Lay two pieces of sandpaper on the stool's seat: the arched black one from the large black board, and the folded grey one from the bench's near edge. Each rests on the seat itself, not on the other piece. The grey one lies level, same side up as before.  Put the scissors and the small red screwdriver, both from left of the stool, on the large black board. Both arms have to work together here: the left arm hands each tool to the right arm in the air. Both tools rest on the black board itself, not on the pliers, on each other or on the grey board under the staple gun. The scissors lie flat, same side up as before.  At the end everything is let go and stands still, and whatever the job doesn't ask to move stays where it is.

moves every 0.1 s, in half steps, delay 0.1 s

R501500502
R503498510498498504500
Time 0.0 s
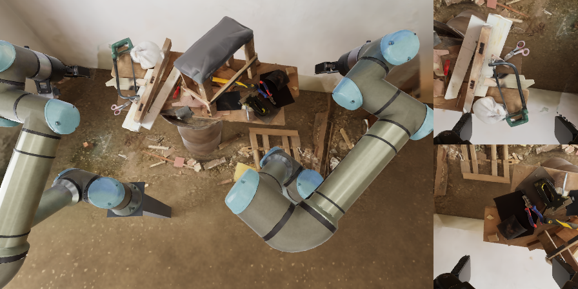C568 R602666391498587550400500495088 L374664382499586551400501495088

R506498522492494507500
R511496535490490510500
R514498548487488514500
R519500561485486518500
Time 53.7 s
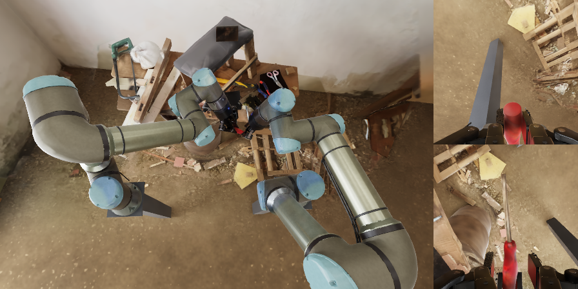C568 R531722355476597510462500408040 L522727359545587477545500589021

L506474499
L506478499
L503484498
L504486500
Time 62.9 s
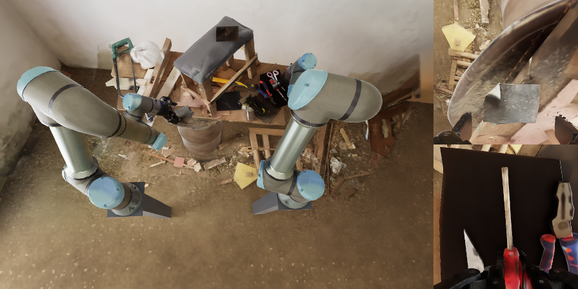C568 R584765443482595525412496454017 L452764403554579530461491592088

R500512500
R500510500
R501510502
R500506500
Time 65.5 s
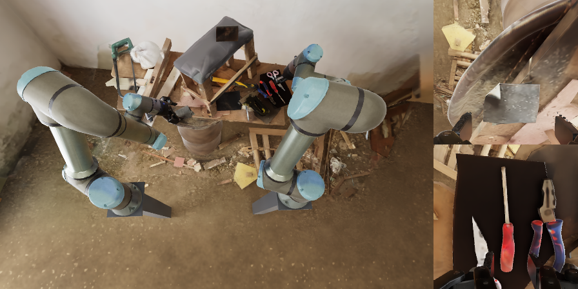C568 R585748442482595525412495454041 L452764403554579530461491592088

R506430487
R501482497
hold
hold
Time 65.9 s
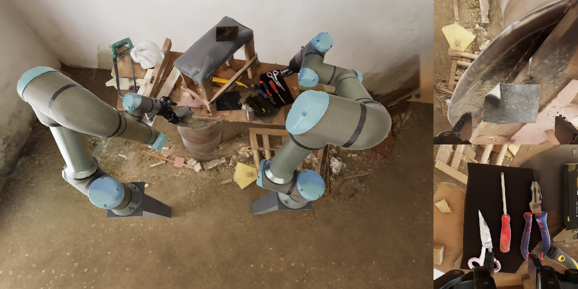C568 R586735440482595525412496454041 L452764403554579530461491592088

hold
L506510503
L515518505
L513516506
L513514506
L513518506
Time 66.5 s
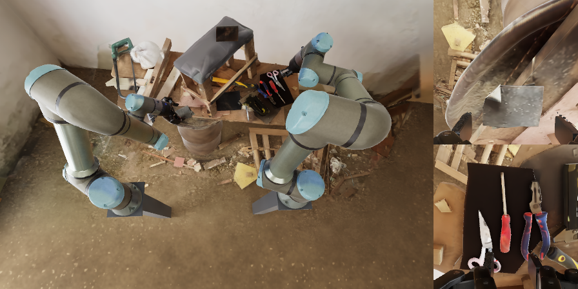C568 R586736440482595525412496454041 L453767404554579530461492592088

L516522507
L513518506
L511514507
L510512506
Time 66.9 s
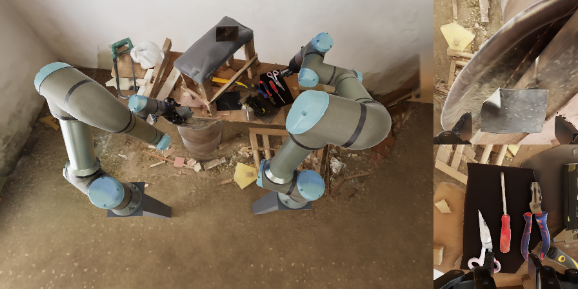C568 R586736440482595525412496454041 L456770405554579530461492592088

L509512504
L506510503
L506508503
L506508503
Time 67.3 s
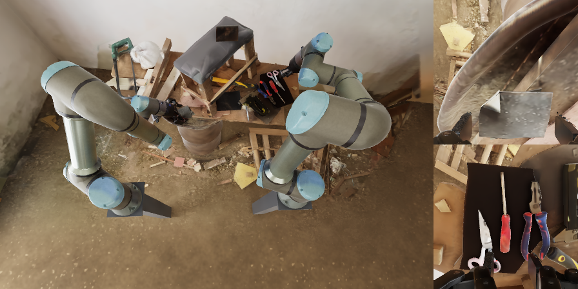C568 R586736440482595525412496454041 L457772406554579530461492592088

L506504503
hold
L501498502502500499460
L500500500500500500460
